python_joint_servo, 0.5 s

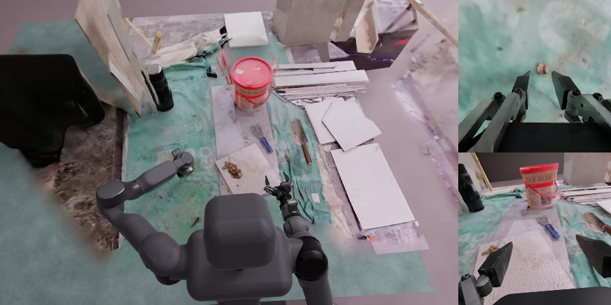R joints -101 75 34 129 13 -14 0, 419 -214 197, 95 14 -28, 15 -99 0, 88. L joints -9 -47 69 -88 -145 6 -65, 516 250 27, 21 13 -97, 51 -86 0, 30. Camera -103 18 1442, 47 -1 -88, -5 -100 -2
right.servo_j([-1.757, 1.314, 0.592, 2.246, 0.232, -0.238, -0.007])
right.gripper.move(0.088)
left.servo_j([-0.166, -0.817, 1.209, -1.531, -2.529, 0.097, -1.129])
left.gripper.move(0.030)

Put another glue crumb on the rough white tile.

left.servo_j([-0.152, -0.834, 1.214, -1.497, -2.518, 0.105, -1.106])
left.gripper.move(0.031)
